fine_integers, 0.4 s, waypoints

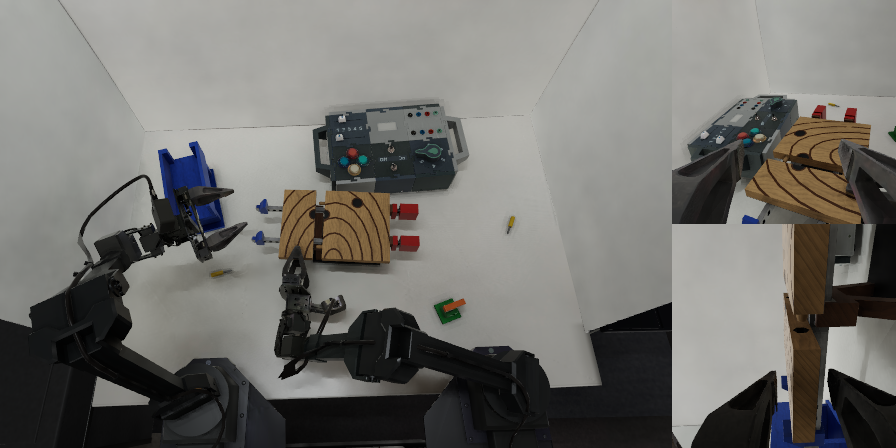R 295 113 108, 100 -9 -3, -3 0 -100, 35. L 340 221 264, 37 -93 -1, -92 -36 -15, 67. Camera -20 32 1017, 39 -1 -92, -4 -100 -1
29509,11292,10777,-11921,12946,-12643,3518,34039,22142,26407,14434,-11460,15722,6684

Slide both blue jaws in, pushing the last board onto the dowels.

25609,11792,14666,-12846,13434,-12057,3945,34524,22237,24967,16604,-12165,17232,6720
